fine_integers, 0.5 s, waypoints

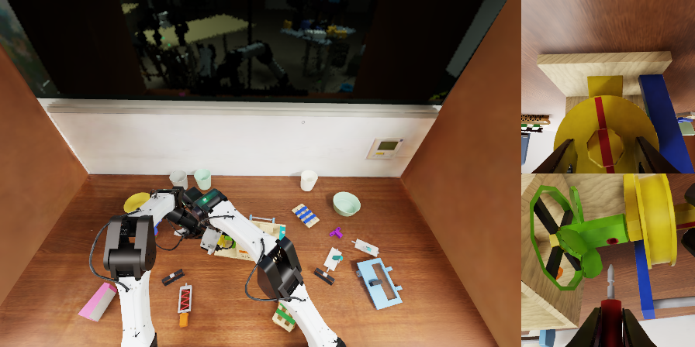R 384 62 148, 38 -19 -91, 40 92 -2, 11. L 392 125 76, -10 -72 -68, 99 -15 1, 35. Camera -57 -32 886, 69 -3 -73, -1 -100 3
38432,6164,14785,5498,26625,-1523,1094,39168,12509,7610,18832,16169,-8049,3540

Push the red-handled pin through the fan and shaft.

38798,6529,12982,5277,27288,-1665,0,39168,12508,7610,18852,16183,-8035,3560
